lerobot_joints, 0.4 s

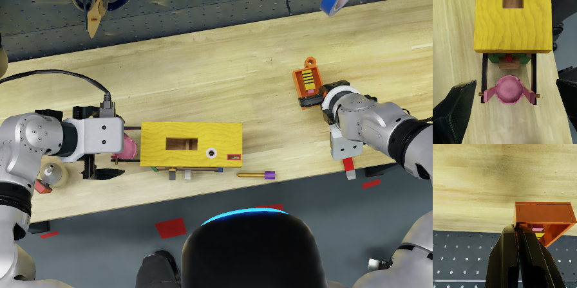R joints -72 -56 94 15 -69 -14 21, 332 -175 73, 47 7 -88, -14 99 0, 3. L joints -57 66 -57 26 -24 -14 -68, 267 168 118, -2 -58 -81, -100 9 -4, 74. Camera 103 32 1029, 17 -2 -99, -11 -99 0
{"right_j1.pos": -72.0, "right_j2.pos": -56.2, "right_j3.pos": 93.9, "right_j4.pos": 15.2, "right_j5.pos": -69.2, "right_j6.pos": -13.8, "right_j7.pos": 21.3, "right_grip.pos": 3, "left_j1.pos": -56.8, "left_j2.pos": 66.1, "left_j3.pos": -57.5, "left_j4.pos": 26.2, "left_j5.pos": -24.5, "left_j6.pos": -13.8, "left_j7.pos": -68.1, "left_grip.pos": 91}

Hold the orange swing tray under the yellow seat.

{"right_j1.pos": -80.5, "right_j2.pos": -63.8, "right_j3.pos": 88.2, "right_j4.pos": -8.1, "right_j5.pos": -59.1, "right_j6.pos": -18.3, "right_j7.pos": 33.9, "right_grip.pos": 0, "left_j1.pos": -51.9, "left_j2.pos": 81.0, "left_j3.pos": -54.3, "left_j4.pos": -4.2, "left_j5.pos": -23.4, "left_j6.pos": -6.9, "left_j7.pos": -49.9, "left_grip.pos": 72}
